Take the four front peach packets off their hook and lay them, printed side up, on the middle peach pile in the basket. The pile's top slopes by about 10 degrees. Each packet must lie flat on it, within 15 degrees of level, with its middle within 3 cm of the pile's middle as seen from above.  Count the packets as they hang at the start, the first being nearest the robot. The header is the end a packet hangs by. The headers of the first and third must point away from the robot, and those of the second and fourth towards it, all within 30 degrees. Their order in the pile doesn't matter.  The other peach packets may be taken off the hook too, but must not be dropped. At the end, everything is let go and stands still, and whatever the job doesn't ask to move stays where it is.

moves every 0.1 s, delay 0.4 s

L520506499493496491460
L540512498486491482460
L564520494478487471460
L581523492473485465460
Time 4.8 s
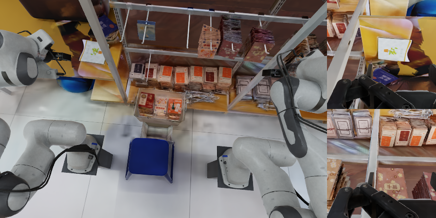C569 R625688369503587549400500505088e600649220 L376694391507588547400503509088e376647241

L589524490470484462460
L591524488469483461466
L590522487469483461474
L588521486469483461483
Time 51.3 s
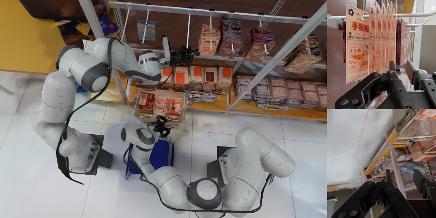C569 R514785337573560534474479594041e540694235 L550715421596474513513498401023e424652350

L502500501
hold
hold
L499499499
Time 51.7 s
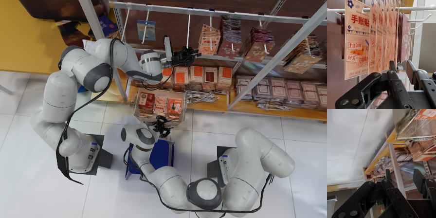C569 R514785337573560534474479594041e540694235 L552718422596476512511497401023e425654351

L499499498
L499499499
L498499499
L498499499
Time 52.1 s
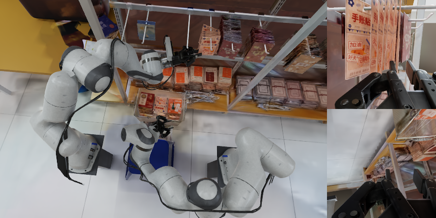C569 R514785337573560534474479594041e540694235 L553718422596476511511496401023e425655352

L498499499
L498499499
L498499499
L498499499
L498499499
L498499499
L498499499
L498499499
L498499499500500500477
L498499500500500500477
L499500500500500500480
L499500500500500500489
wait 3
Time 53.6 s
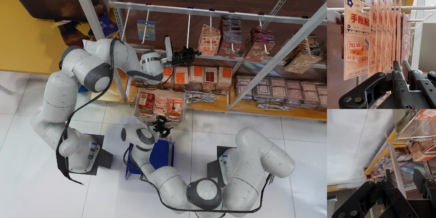C569 R514785337573560534474479594041e540694235 L553717422596476511511496401007e425655351

hold
hold
hold
hold
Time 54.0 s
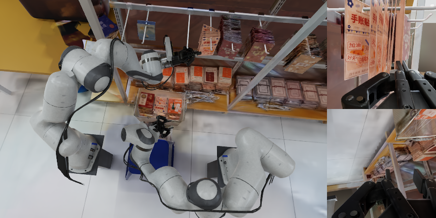C569 R514786337573560534474479594041e540694235 L553717422596476511511496401003e425655351

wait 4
L498501488498501500497
L496501476496502501497
L495501466494504501497
L494500460493504501497
L493499459492504501497
L492497459491504500497
L492495461489504500497
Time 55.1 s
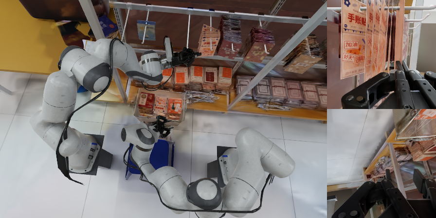C569 R514786337573560534474479594041e540694235 L553717419597476511510495401003e424653351

L492492464487503500497
L492487467486502499497
L492482470485500499497
L493480472485499500497
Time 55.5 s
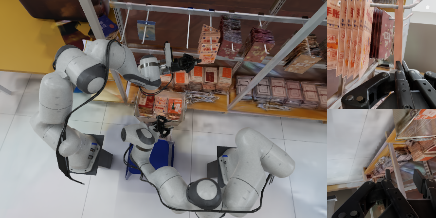C569 R514786337573560534474479594041e540694235 L552718407597479508505488401003e422648347

L493479472486498501497
L493478469489498501497
L493477466491498501497
L483489461491497504497
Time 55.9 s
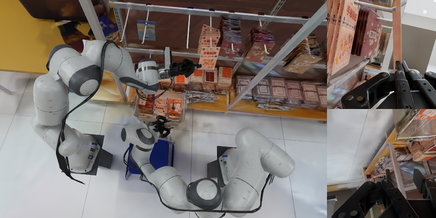C569 R514786337573560534474479594041e540694235 L551714397598479506501476403003e420643342

L474501458489496506497
L457526468484494512497
L444546479480493517497
L435561491476491520497
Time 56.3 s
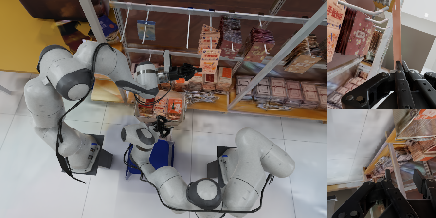C569 R514786337573560534474479594041e540694235 L549709388598482507501467406003e416637336

L432568498474490521497
L435573503470488520497
L440576503467487519497
L447579503464486517497
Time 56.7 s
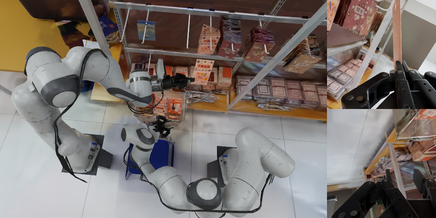C569 R514786337573560534474479594041e540694235 L538720377599498511509455411003e410631328

L452583503462486516497
L458588504460485514497
L462594506458483514497
L465597507458482513497
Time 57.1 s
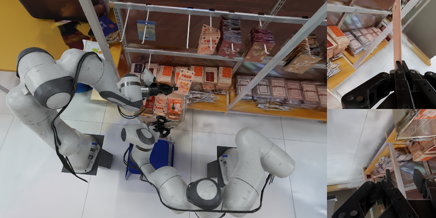C569 R514786337573560534474479594041e540694235 L518744377595527518531437429003e408629326

L469599509458482513497e519548564
L477596513464484511497e519555566
L484593516470486510497
L494584520480490506497
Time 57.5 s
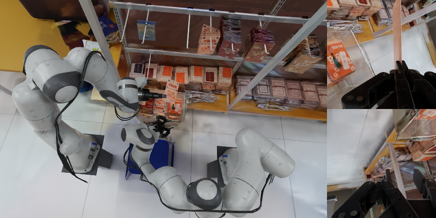C569 R514786337573560534474479594041e540694235 L502769375585550516552423463003e410633333

L502577521489493503497
L507555518494496502497
L508536514497497501497
L508519511
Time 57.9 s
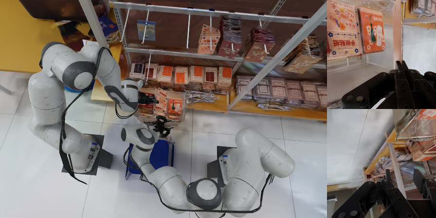C569 R514785337573560534474479594041e540694235 L491794377576565507565424497003e414645348

L507509509
L505506508
L504505507
L503506506
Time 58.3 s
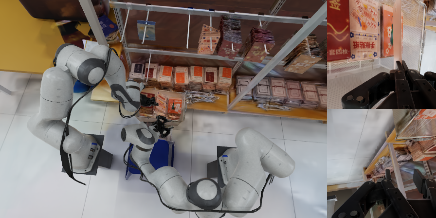C569 R514785337573560534474479594041e540694235 L491809379574567505567426505003e418656358

L502506503
L502506501
L501504499
hold
